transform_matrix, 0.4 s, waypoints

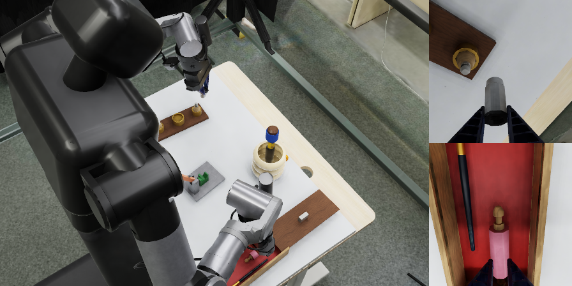R 266 -262 60, 0 -4 -100, -7 100 -4, 15. L 440 261 116, 17 2 -99, 84 52 15, 23. Camera -134 -641 1369, 32 47 -83, 83 -56 0
right matrix: -0.997 -0.071 0.003 0.266 -0.071 0.996 -0.044 -0.262 0.000 -0.044 -0.999 0.060; gripper: 0.015
left matrix: -0.515 0.840 0.170 0.440 0.854 0.520 0.016 0.261 -0.075 0.154 -0.985 0.116; gripper: 0.023

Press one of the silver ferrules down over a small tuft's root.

right matrix: -0.998 -0.062 0.002 0.283 -0.062 0.998 0.001 -0.263 -0.003 0.001 -1.000 0.061; gripper: 0.014
left matrix: 0.161 0.986 0.037 0.394 0.985 -0.163 0.058 0.264 0.064 0.027 -0.998 0.133; gripper: 0.000
